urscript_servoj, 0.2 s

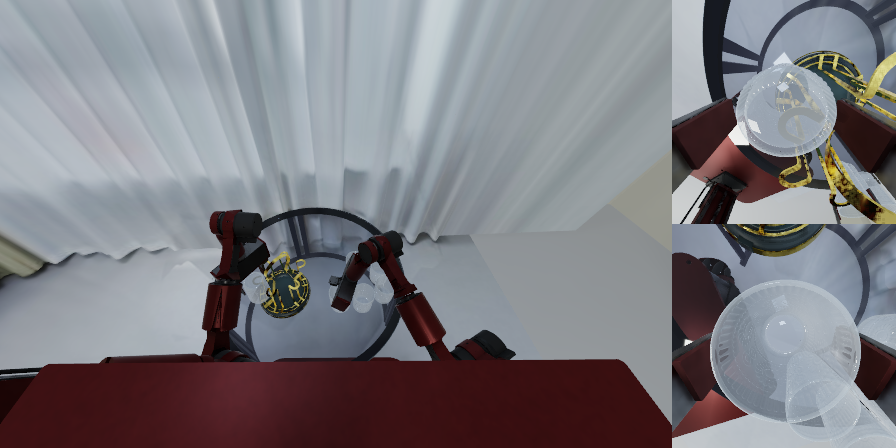R joints 129 -104 -113 -69 14 99 -40, 446 -13 115, 8 23 -97, 94 -34 0, 78. L joints -105 -118 103 -104 27 123 -58, 468 276 170, 0 0 -100, 80 -61 0, 82. Torso joints 399. Base. Head 0 48. Camera 94 -2 858, 67 0 -74, -1 -100 -1
servoj([2.2443, -1.8125, -1.9726, -1.2109, 0.2477, 1.7298, -0.6925]) # right
rq_move(38) # right
servoj([-1.8280, -2.0590, 1.8034, -1.8190, 0.4779, 2.1527, -1.0184]) # left
rq_move(29) # left
set_torso([0.399])
set_base([0.000, 0.000, 0.0000])
set_head([-0.0001, 0.8373])

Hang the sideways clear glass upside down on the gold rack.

servoj([2.2866, -1.8330, -1.9281, -1.2736, 0.2616, 1.8373, -0.6657]) # right
rq_move(90) # right
servoj([-1.8774, -2.0716, 1.8129, -1.8565, 0.4970, 2.2431, -1.0061]) # left
rq_move(16) # left
set_base([0.000, 0.000, 0.0001])
